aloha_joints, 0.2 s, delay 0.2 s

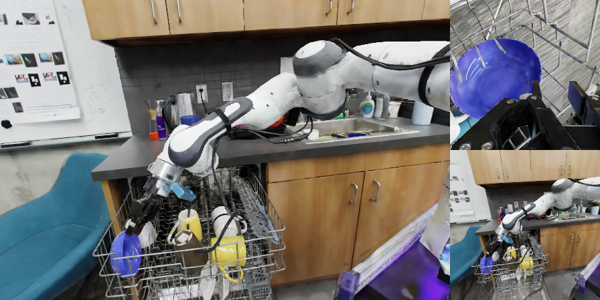R joints -5 80 56 -85 -25 153 -11, 525 559 -92, -17 67 -72, -65 48 59, 36. Camera -67 573 306, 83 -47 -32, -51 -86 -7
[-0.079, 1.402, 0.984, -1.482, -0.437, 2.668, -0.200, 0.41]

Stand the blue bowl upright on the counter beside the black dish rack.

[-0.070, 1.427, 0.994, -1.440, -0.428, 2.648, -0.221, 0.40]
